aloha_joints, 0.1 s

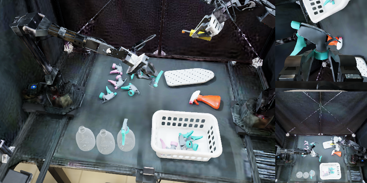R joints -17 -27 5 -1 66 2, 99 -128 407, 22 68 -70, -95 31 1, 19. L joints 4 -12 35 -31 9 -38, 7 12 237, -4 -86 -51, 34 47 -82, 26. Camera -669 -1 900, 66 9 -75, 13 -99 0
[0.075, -0.203, 0.605, -0.542, 0.156, -0.657, 0.42, -0.290, -0.466, 0.085, -0.019, 1.144, 0.042, 0.31]

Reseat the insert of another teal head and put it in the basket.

[-0.045, -0.223, 0.639, -0.544, -0.094, -0.333, 0.00, -0.178, -0.424, 0.060, 0.018, 1.149, -0.005, 0.00]
